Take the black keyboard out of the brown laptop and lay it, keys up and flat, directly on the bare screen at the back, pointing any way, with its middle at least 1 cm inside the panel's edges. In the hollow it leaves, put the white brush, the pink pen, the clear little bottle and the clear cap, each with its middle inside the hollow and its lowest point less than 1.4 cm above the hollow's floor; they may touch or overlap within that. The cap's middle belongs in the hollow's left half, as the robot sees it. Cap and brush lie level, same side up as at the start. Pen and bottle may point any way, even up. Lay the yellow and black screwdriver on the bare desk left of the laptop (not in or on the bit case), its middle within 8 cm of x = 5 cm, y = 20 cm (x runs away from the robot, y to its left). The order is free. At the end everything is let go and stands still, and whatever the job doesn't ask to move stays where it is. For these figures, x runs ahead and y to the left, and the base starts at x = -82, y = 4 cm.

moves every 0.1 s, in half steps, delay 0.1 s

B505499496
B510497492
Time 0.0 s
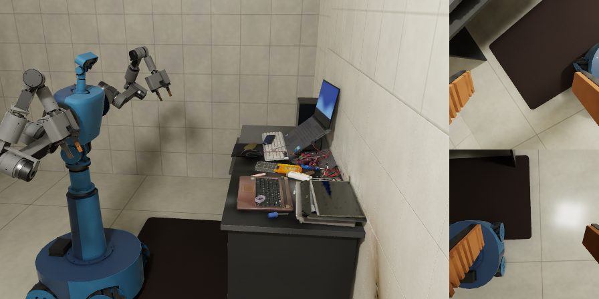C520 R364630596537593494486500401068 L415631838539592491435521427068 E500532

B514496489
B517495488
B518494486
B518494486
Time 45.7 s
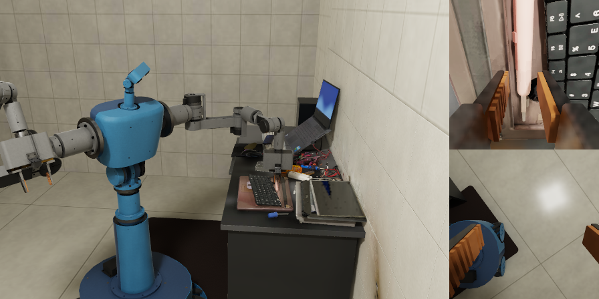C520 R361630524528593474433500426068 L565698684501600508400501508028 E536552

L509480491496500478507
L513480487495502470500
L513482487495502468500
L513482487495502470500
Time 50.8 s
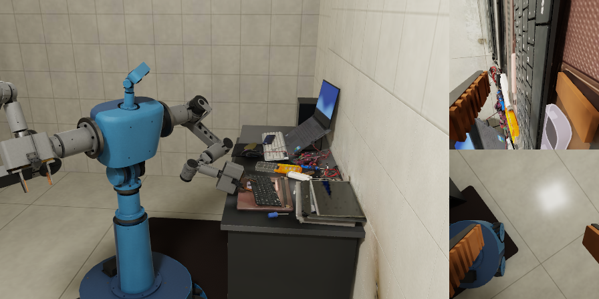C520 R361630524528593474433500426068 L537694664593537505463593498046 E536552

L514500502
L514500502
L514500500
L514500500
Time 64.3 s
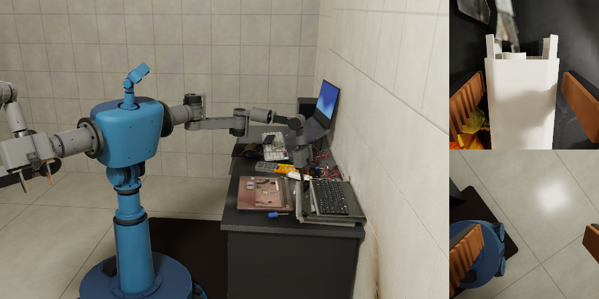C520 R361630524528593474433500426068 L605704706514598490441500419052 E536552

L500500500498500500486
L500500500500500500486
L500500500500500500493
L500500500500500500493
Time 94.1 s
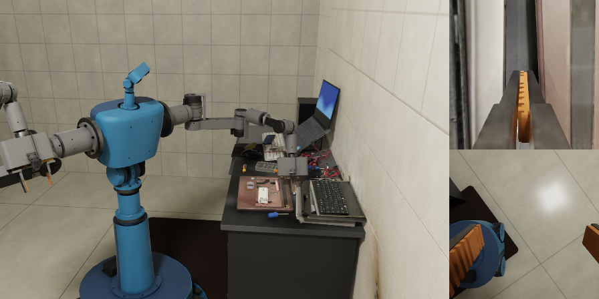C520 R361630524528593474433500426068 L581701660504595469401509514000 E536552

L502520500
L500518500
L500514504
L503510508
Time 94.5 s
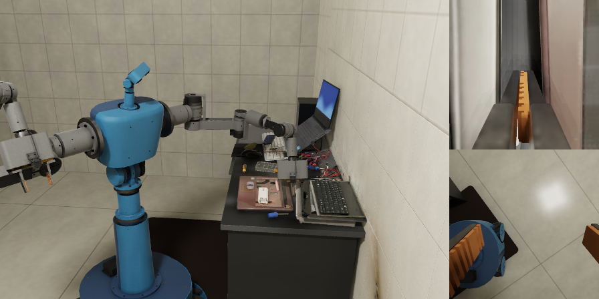C520 R361630524528593474433500426068 L582705660504595469401509514000 E536552

L503506514
L504502520
L505500524
L505500524
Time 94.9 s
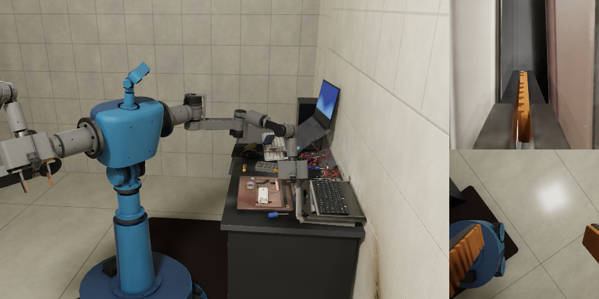C520 R361630524528593474433500426068 L583705663504595470401509514000 E536552

L505500524
L504500522
L504500522
L505500524
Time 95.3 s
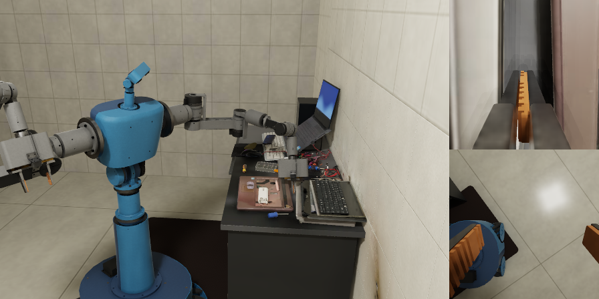C520 R361630524528593474433500426068 L584705668505595469401509514000 E536552

L505500524
L505500524
L505500524
L504500522
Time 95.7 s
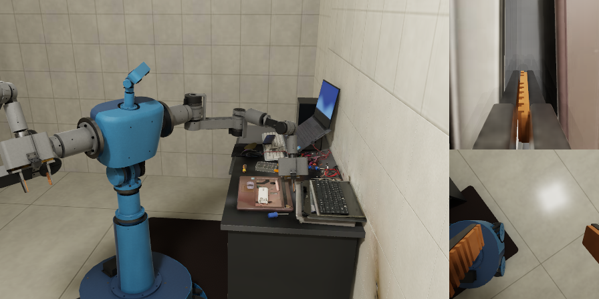C520 R361630524528593474433500426068 L585705672505595469401509514000 E536552

L502500522
L505500524
L505500524
L504500522
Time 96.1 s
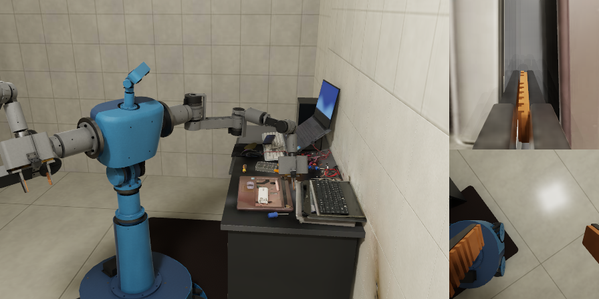C520 R361630524528593474433500426068 L585705677505595469401509514000 E536552

L505502524
L505502524
L502490514
L498478502
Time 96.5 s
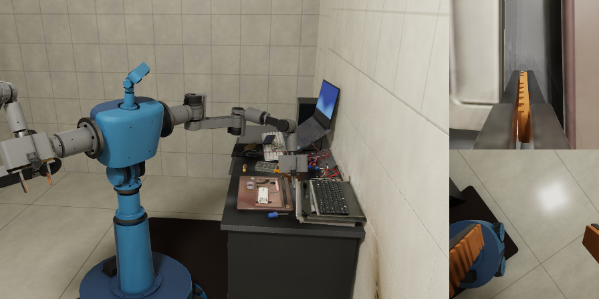C520 R361630524528593474433500426068 L586705682504595469401509514000 E536552

L498476498
L498476498
L498476500500500500521
L498476500500500500521
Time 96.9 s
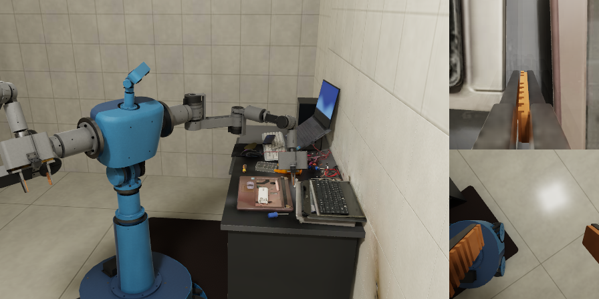C520 R361630524528593474433500426068 L585701682504595470401508514006 E536552

L498476504500500500507
L503474506
L501476508
L499478508
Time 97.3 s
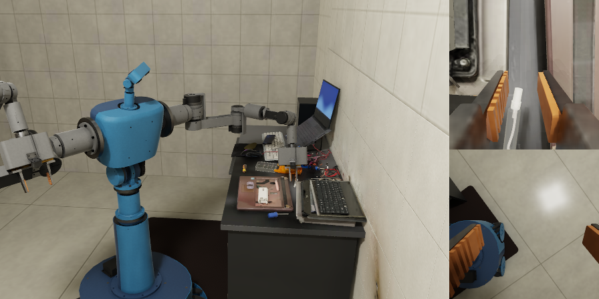C520 R361630524528593474433500426068 L585695683504595469401509514019 E536552

L501488506
L500496502
hold
hold
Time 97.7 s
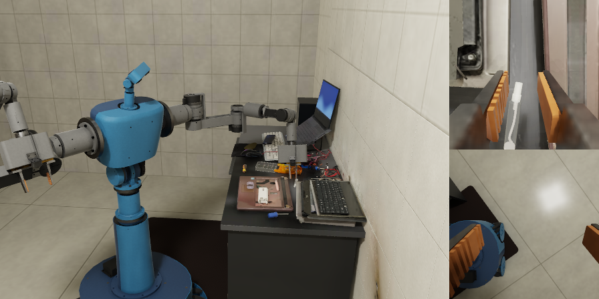C520 R361630524528593474433500426068 L585693683504595469401509514019 E536552

L505500506
L514502517504504502500
L523504528506508503500
L526504533507510505500
L522502538507512507500
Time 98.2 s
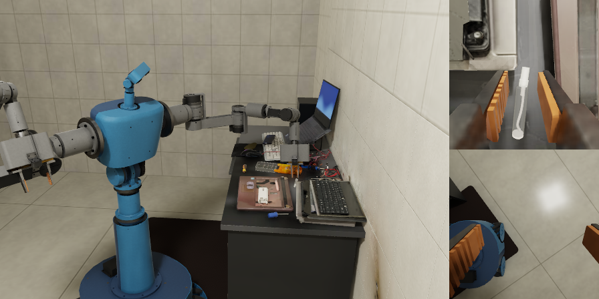C520 R361630524528593474433500426068 L589694689501596473402506520019 E536552

L516500537507512507500
L509500529505512508500
L502498522501510506500
L499498512500506504500
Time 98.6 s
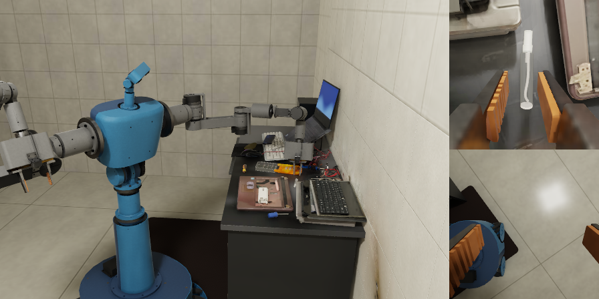C520 R361630524528593474433500426068 L591694696494597476404501529019 E536552

L499500506
hold
hold
hold
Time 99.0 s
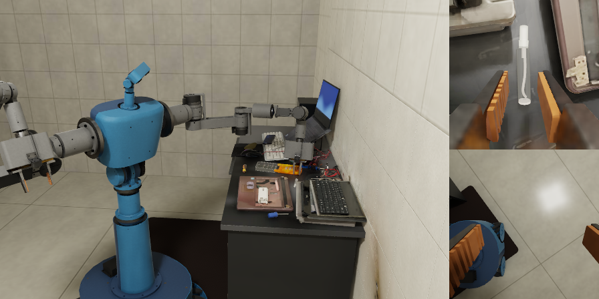C520 R361630524528593474433500426068 L591694697493597476405500530019 E536552

hold
L500510500
L500520500
L500524500
L498524500
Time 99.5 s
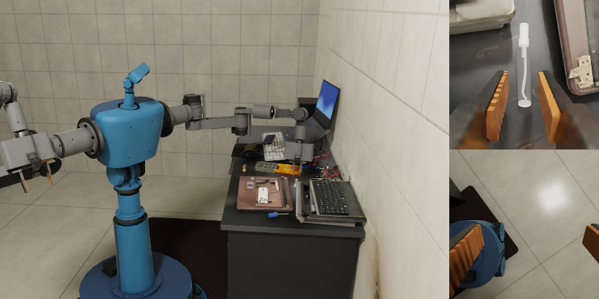C520 R361630524528593474433500426068 L591696697493597476404500530019 E536552

L498524500
L500524500
L500524500
L500524500
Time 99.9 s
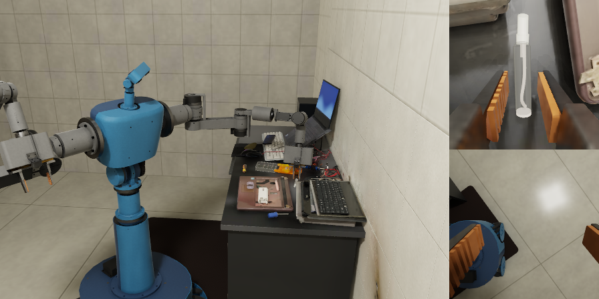C520 R361630524528593474433500426068 L591702697493597476405500530019 E536552

L500518500
L500512500
L500508500
L500508498
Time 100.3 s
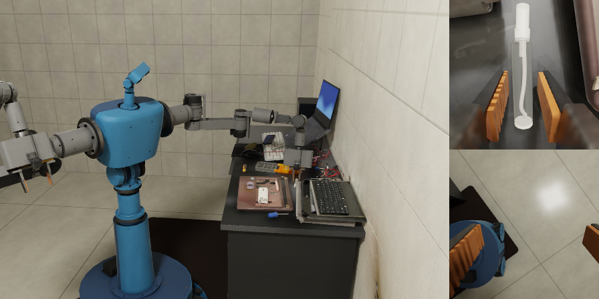C520 R361630524528593474433500426068 L591704697493597476405500530019 E536552

L500508498
L500506500
L500504500500500500495
L500502498500500500495
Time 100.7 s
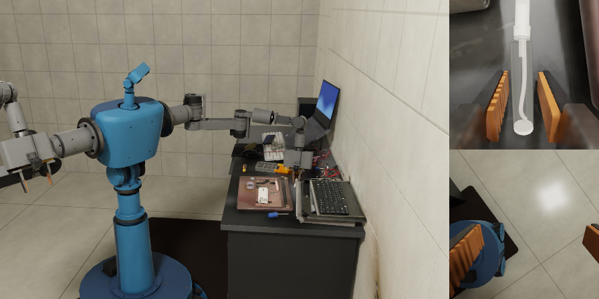C520 R361630524528593474433500426068 L591706697493597476405500530018 E536552

L500500498500500500493
L500500500500500500494
L500500500500500500495
L500500500500500500495
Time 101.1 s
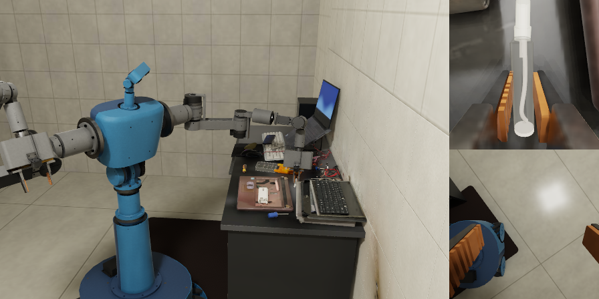C520 R361630524528593474433500426068 L591706697493597477405500530012 E536552

L500500500500500500495
L500490500500500500507
L500480500
L500476500
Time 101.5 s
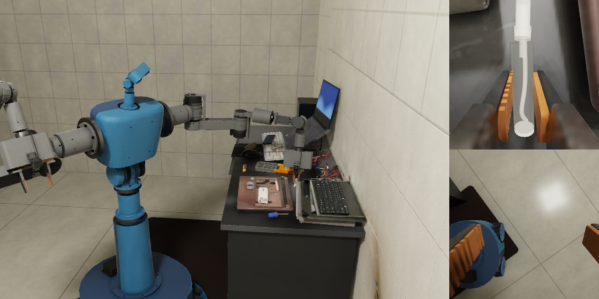C520 R361630524528593474433500426068 L591704697493597476405500530012 E536552

L500474500
L500474500
L502476498
L502476498
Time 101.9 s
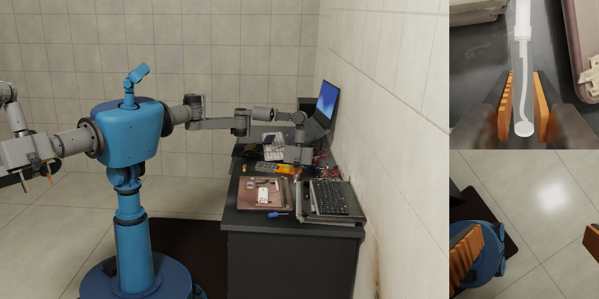C520 R361630524528593474433500426068 L591700697493597476405500530012 E536552

L500474500
L500474500
L500476500
L500476500
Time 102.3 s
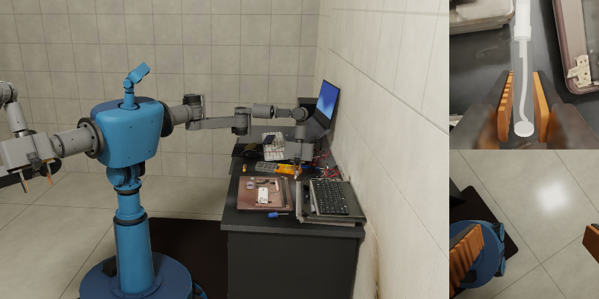C520 R361630524528593474433500426068 L591695697493597476405500530012 E536552

L500476500
L500486498
L500496498
hold
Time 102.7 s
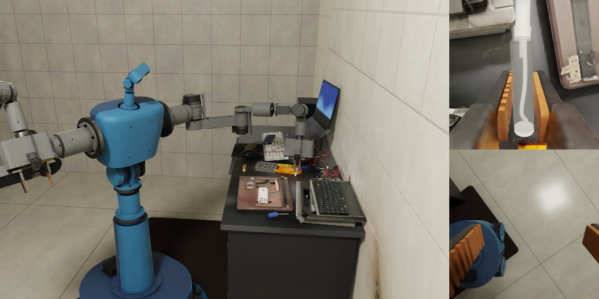C520 R361630524528593474433500426068 L591691697493597476405500530012 E536552

hold
L500500496
L496502482500498500500
L490504465502494500500
L483506450504492500500
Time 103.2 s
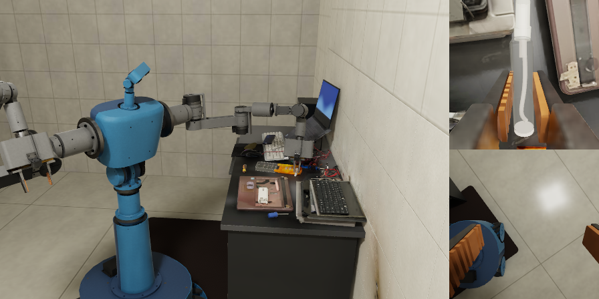C520 R361630524528593474433500426068 L590691694493597477404500528012 E536552

L475508436504492498500
L466510427504492498500
L457510420502490498500
L447510417500490498500
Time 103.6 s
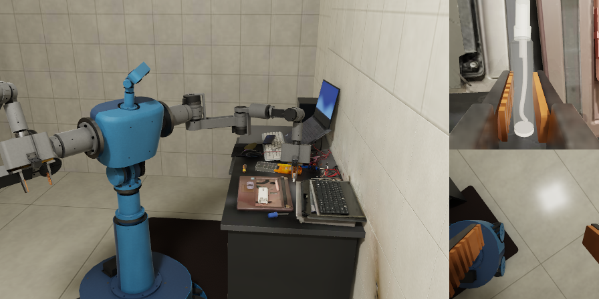C520 R361630524528593474433500426068 L584692680496598479402500520012 E536552

L439510418498492498500
L433510423498492500500
L430508429498492500500
L431506439496492500500
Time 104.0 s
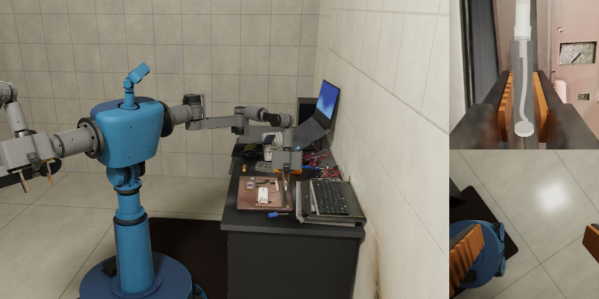C520 R361630524528593474433500426068 L571694663498597477401501512012 E536552

L439504452496494502500
L452504467
L472502481498498500500
L489502493
